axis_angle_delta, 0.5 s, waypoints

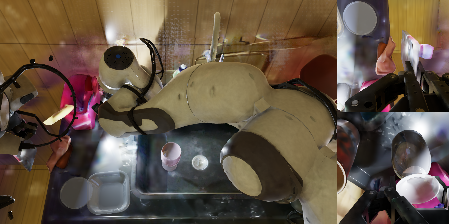R 539 243 110, 20 23 -95, -75 67 0, 56. L 345 439 254, 0 12 -99, 4 99 12, 10. Camera 4 42 987, 51 1 -86, 1 -100 0

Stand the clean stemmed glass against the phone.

right position: -9.8 0.4 2.0; rotation: -0.72 0.68 0.10 0.4; gripper: 1.6
left position: 0.0 0.0 0.0; rotation: 0.45 0.89 0.12 0.1; gripper: 0.0
